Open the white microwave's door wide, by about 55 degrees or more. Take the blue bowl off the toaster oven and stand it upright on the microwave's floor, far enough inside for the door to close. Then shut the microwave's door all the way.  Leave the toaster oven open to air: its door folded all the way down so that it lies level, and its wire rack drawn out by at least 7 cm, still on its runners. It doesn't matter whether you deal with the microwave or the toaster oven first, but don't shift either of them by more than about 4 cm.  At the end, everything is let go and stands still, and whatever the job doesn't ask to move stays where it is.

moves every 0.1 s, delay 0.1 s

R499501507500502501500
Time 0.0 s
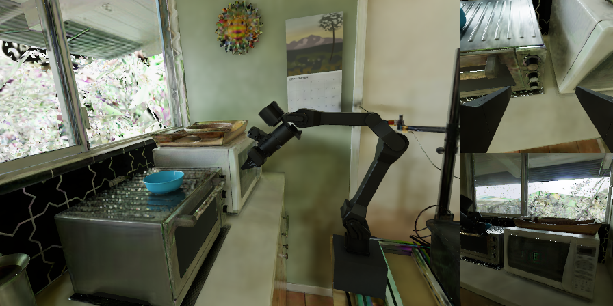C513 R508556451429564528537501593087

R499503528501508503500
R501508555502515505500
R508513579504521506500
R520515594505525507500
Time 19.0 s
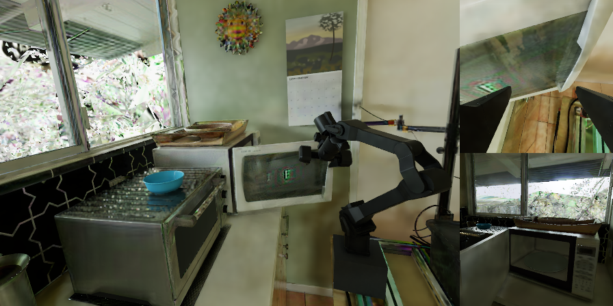C513 R571565473481572567597525501087

R463489478488486510500
R485495490495494504500
R496500498
hold
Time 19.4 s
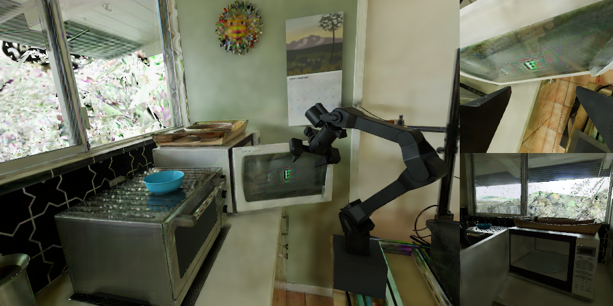C513 R565563469471575560595531507087

hold
hold
R497499500499500501500
R488492502499499503500
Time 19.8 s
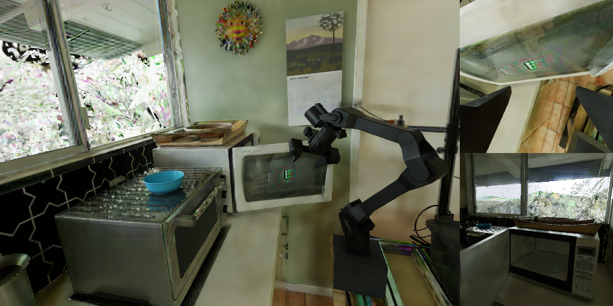C513 R564563469470575559595532507087

R475484504498497506500
R462478504496496508500
R449473502495495511500
R436471498493494512500
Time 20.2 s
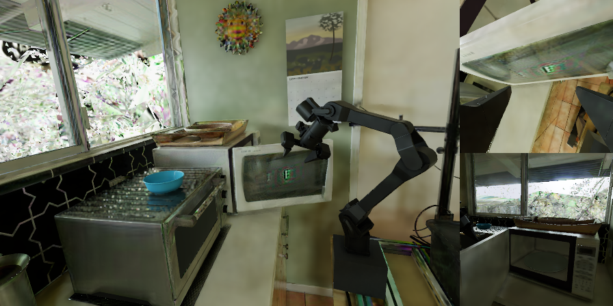C513 R551555470461574554591541510087

R426470492491492513500
R417471483490491514500
R412475471488491513500
R409479460486492512500
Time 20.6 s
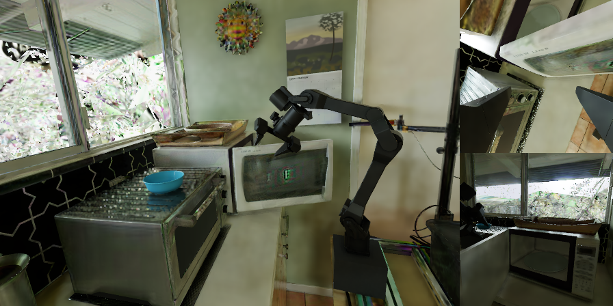C513 R518544464442572538580558513087

R411484449485491510500
R417489439484491509500
R425494432484492507500
R437497429485493506500
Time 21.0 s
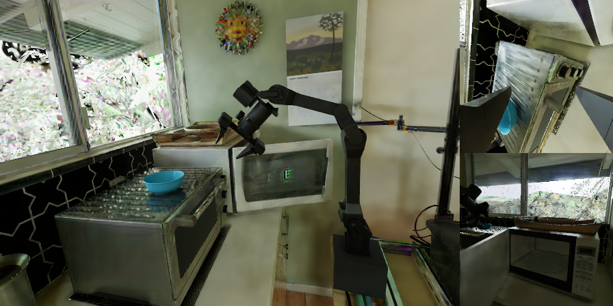C513 R481540437429569513570571507087

R449500431487493504500
R462503440489494502500
R474502453492495502500
R485502472495498501500
